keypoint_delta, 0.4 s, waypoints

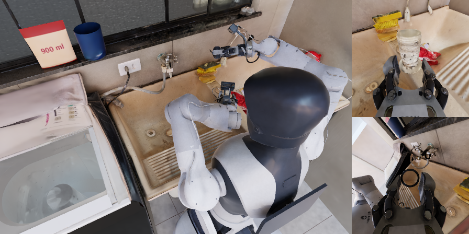R 188 692 950, -99 14 3, 11 60 79, 47. L 282 922 889, 14 29 95, 99 -4 -13, 60. Camera 1261, 0 78 62, 100 0 0

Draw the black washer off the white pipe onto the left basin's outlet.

R500500500501507508499494491 L521514484444497512524491496
